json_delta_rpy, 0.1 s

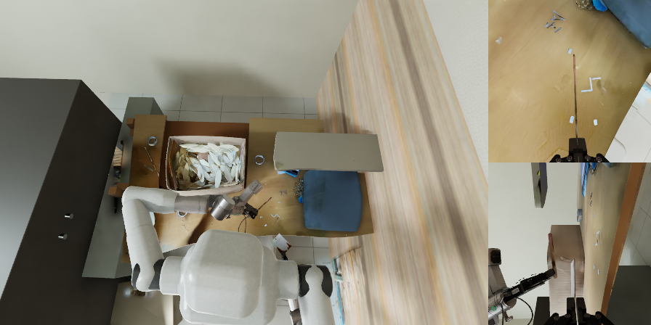R 75 -211 58, 97 26 1, 1 0 -100, 2. L 254 -82 99, 9 -54 -84, -71 -62 33, 1. Camera 63 -46 1204, 36 2 -93, 4 -100 -1

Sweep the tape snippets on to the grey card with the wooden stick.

{"right": {"position": {"x": -2.3, "y": 3.3, "z": -4.6}, "rotation": {"roll": -0.1, "pitch": 0.1, "yaw": 0.3}, "grip": 0.00}, "left": {"position": {"x": -2.0, "y": 2.5, "z": -3.3}, "rotation": {"roll": 1.2, "pitch": -0.6, "yaw": -0.8}, "grip": 0.00}}
